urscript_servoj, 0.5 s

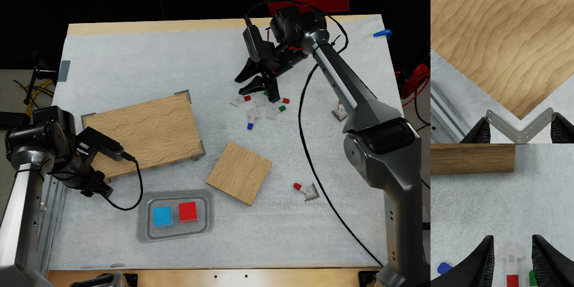R joints 19 137 -121 74 -48 -97, 456 -6 78, -17 73 -67, 97 23 0, 29. L joints 13 76 -49 68 -2 34, 223 335 81, 0 0 -100, -50 -87 0, 44. Camera 18 48 837, 36 2 -93, -1 -100 -2
servoj([0.3270, 2.3962, -2.1098, 1.2838, -0.8336, -1.6967]) # right
rq_move(182) # right
servoj([0.2351, 1.3187, -0.8569, 1.1917, -0.0294, 0.5856]) # left
rq_move(142) # left

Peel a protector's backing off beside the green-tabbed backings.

servoj([0.3268, 2.3693, -2.1658, 1.3570, -0.8340, -1.6971]) # right
rq_move(181) # right
servoj([0.2230, 1.3293, -0.8663, 1.1926, -0.0285, 0.5826]) # left
rq_move(255) # left
